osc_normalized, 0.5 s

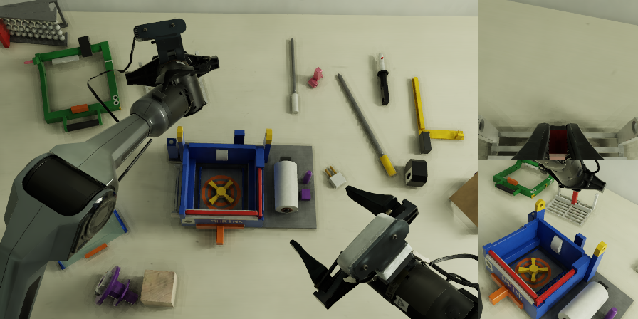R 197 -134 240, 70 58 -42, 69 -71 15, 99. L 558 106 78, 72 19 -66, 25 -97 0, 12. Camera 3 2 849, 42 -3 -91, 0 -100 4

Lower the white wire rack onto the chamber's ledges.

[0.000, 0.000, 0.000, 0.000, 0.000, 0.000, -0.99, -0.003, -0.004, 0.165, -0.003, 0.004, -0.002, 1.00]
